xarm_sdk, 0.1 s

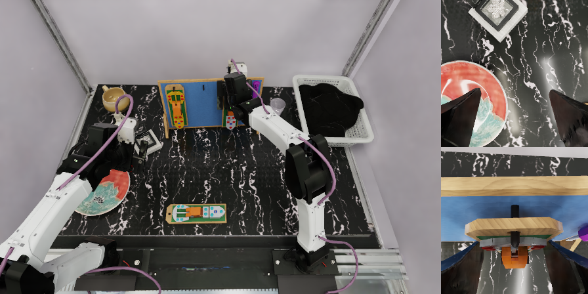R 537 -82 177, 86 8 -51, 9 -100 -1, 68. L 287 251 166, 68 -11 -72, -22 -97 -6, 84. Camera -124 -21 889, 54 -2 -84, 0 -100 2
right.set_servo_cartesian([536.9, -81.6, 177.0, -178.5, -59.2, 3.9])
right.set_gripper_position(687)
left.set_servo_cartesian([287.2, 251.3, 166.4, -175.2, -43.5, -16.3])
left.set_gripper_position(846)

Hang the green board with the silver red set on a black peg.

right.set_servo_cartesian([537.6, -82.6, 175.7, -179.1, -58.9, 4.5])
right.set_gripper_position(564)
left.set_servo_cartesian([287.1, 251.4, 166.6, -175.2, -43.6, -16.2])
left.set_gripper_position(850)
